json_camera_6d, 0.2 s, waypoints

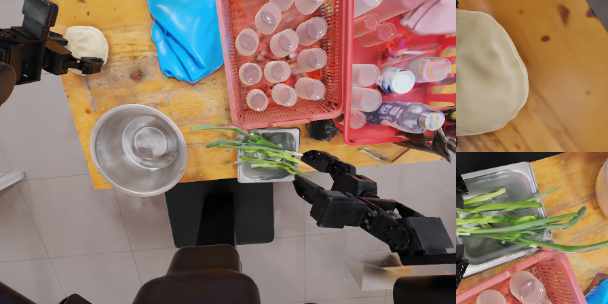R 173 40 549, -39 -31 87, 25 -94 -23, 35. L -403 -287 664, 10 -46 88, 85 49 16, 78. Camera 738, -1 31 -95
{"right": {"position": [0.173, 0.040, 0.549], "rotation": [-0.886, -0.129, -0.446, 0.252, -0.941, -0.227], "gripper": 0.035}, "left": {"position": [-0.403, -0.287, 0.664], "rotation": [0.510, -0.739, -0.440, 0.855, 0.494, 0.159], "gripper": 0.078}}

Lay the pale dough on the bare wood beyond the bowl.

{"right": {"position": [0.180, 0.049, 0.555], "rotation": [-0.903, -0.111, -0.416, 0.218, -0.951, -0.218], "gripper": 0.036}, "left": {"position": [-0.404, -0.286, 0.668], "rotation": [0.513, -0.740, -0.436, 0.853, 0.496, 0.161], "gripper": 0.077}}
